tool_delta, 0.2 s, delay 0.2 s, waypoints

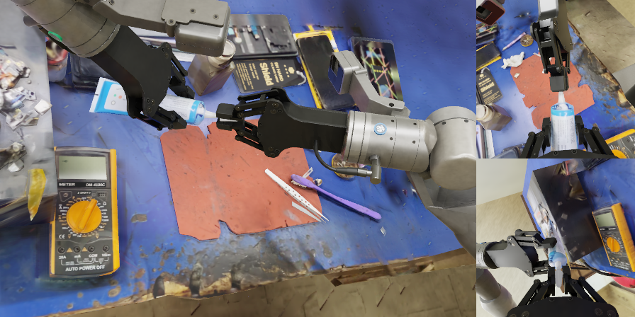R 169 479 276, -89 42 19, 36 89 -29, 10. L 120 494 287, 75 65 -8, -18 8 -98, 32. Camera 708, 33 85 40, 93 -36 0

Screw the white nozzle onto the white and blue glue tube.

R501500503500500500519 L495499498501499499468
